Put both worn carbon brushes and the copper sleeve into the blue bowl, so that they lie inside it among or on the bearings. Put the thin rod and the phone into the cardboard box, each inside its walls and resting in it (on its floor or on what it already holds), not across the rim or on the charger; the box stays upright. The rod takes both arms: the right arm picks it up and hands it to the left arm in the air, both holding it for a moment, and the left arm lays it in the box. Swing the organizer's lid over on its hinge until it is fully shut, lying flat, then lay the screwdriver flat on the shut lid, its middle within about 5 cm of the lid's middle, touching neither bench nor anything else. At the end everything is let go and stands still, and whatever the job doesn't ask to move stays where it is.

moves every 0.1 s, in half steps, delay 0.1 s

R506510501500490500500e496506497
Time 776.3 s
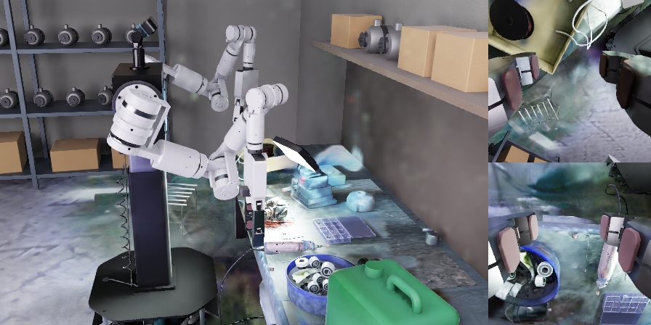C519 R510687603500600497483502599101e482643644 L499661825493600496447493415102e467618848

R518536503502466500500e488526488
R531562509504442501500e479542481
R532576515506432501500e473550476
R524572518506438503500e473546476
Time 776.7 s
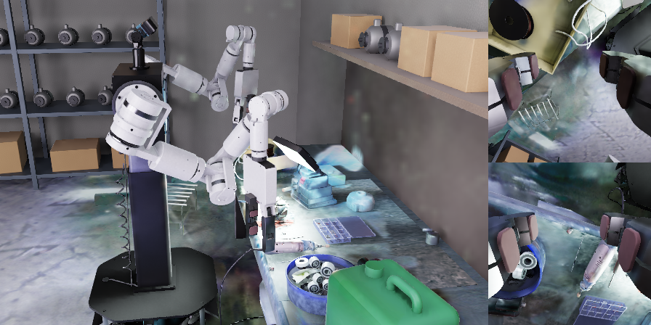C519 R517697606502600501447500585101e480648642 L499661825493600496447493415102e467618848

R510552512504460503500e480532483
R499524504502484502500e489516492
R494508499
R494504499
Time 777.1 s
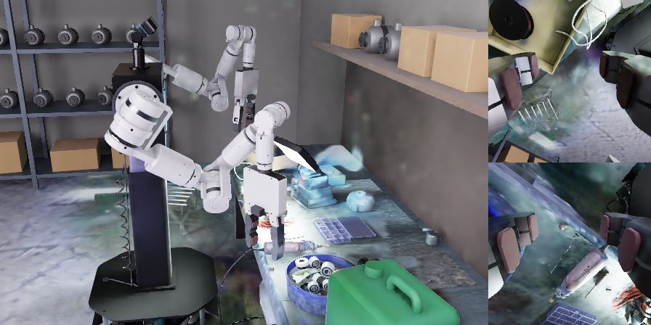C519 R519703607501600503433498574101e477652639 L499661825493600496447493416102e467618848

R494504499
R496504497
R496504499
hold
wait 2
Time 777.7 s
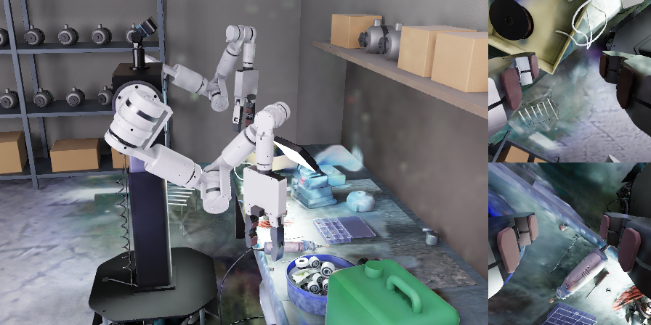C519 R519703607501600503433498574101e476654638 L499661825493600496447493415102e467618848

hold
R512514500498482500500e495510491
R534544503494442497500e484534471
R537568507494414499500e472550455
R519562509495432503500e477542462
R504530501498474502500e488518482
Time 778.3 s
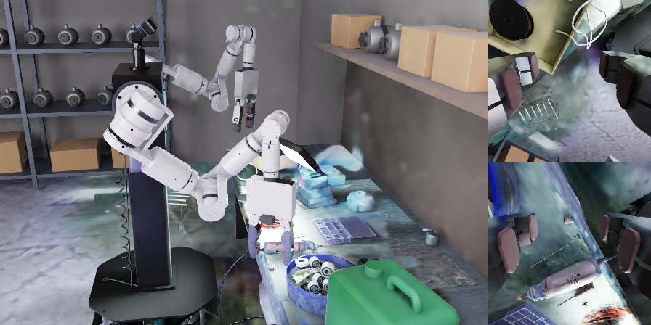C519 R525714609500600500406500534101e473659634 L499661825493600496447493415102e467618848

R500506498
hold
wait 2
R500506500500496500460
R500512500500494500460
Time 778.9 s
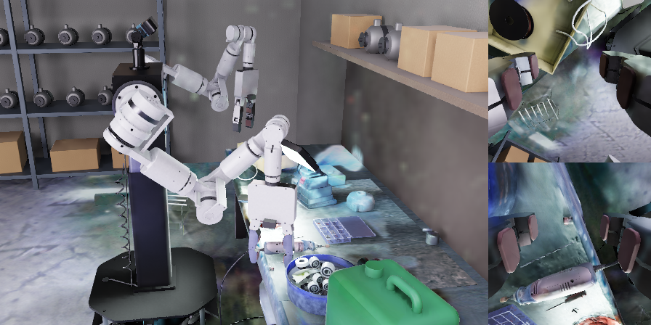C519 R525716609500600500405500531056e472661632 L499661825493600496447493415102e467618848

R500510500500498500479
R500508500500498500474e497490524
R500510500500496500500e494490525
R499510506
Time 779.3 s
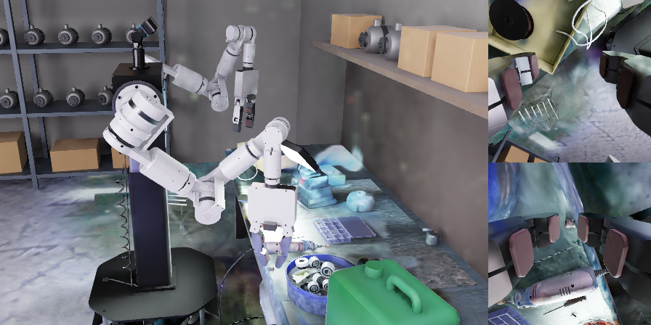C519 R526717609501600499404501529038e471661634 L499661825493600496447493415102e467618848

R502508502500496500500
R502508500
R500508500500498502505
R500506500
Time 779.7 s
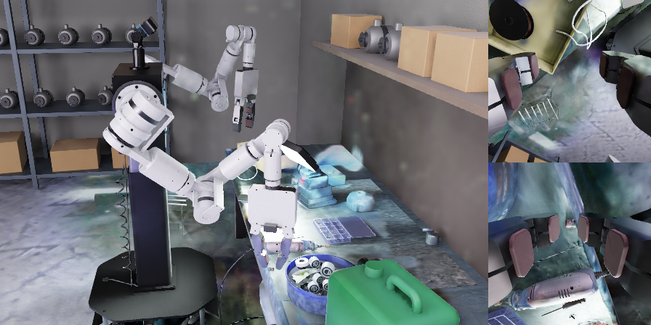C519 R526719609500600500404500527038e470661635 L499661825493600496447493415102e467618848

R500504500
R500506502e494496513
R500506500500498500505e494496513
R499506504
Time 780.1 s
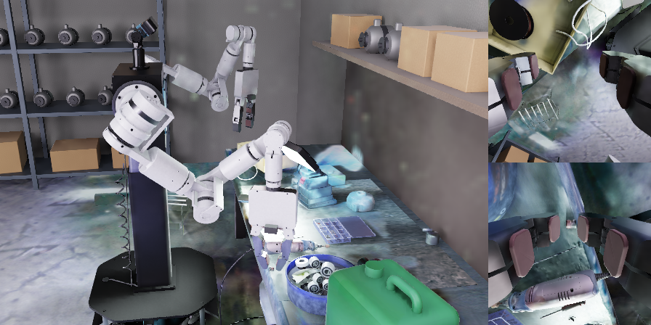C519 R526720609500600500403500526038e469661636 L499661825493600496447493415102e467618848

R500504500
R500504500
R500506500
R500506500
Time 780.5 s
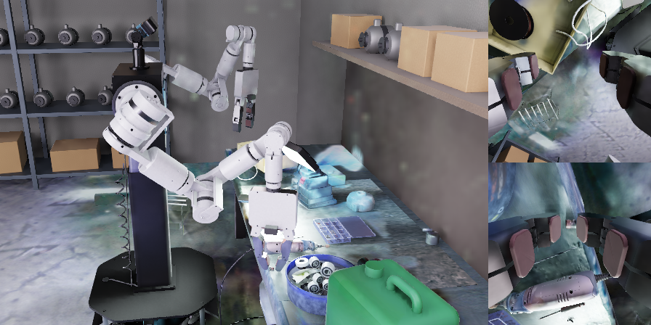C519 R526721609500600500403501526038e469661636 L499661825493600496447493415102e467618848

R500504500
R500504500
R500506500
R500506500500500500505
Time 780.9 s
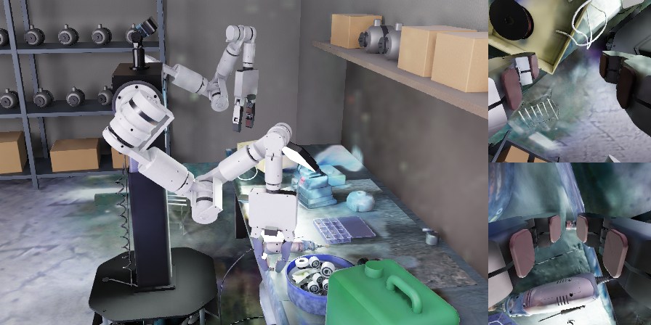C519 R526722609500600499403501526036e468661636 L499661825493600496447493415102e467618848

R500504500
hold
hold
hold
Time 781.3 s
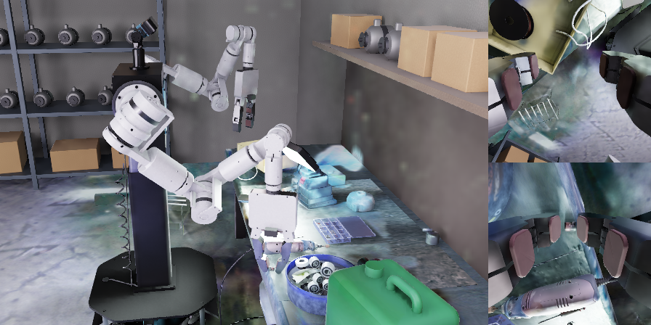C519 R526723609500600499403501526035e468662636 L499661825493600496447493415102e467618848

hold
hold
hold
hold
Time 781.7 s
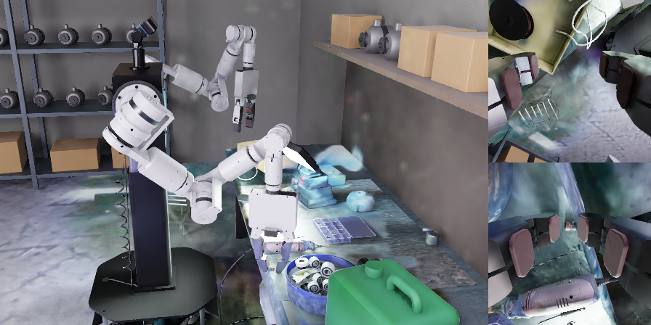C519 R526723609500600499403501526033e468662636 L499661825493600496447493415102e467618848

R500500500500500500505
hold
hold
hold
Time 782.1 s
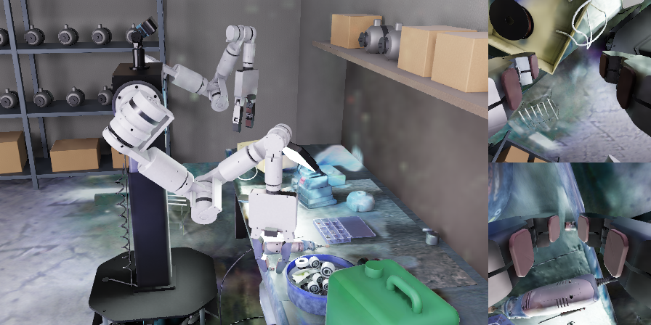C519 R526723609500600499403501526035e468662636 L499661825493600496447493415102e467618848

hold
hold
hold
R500502500500500500480
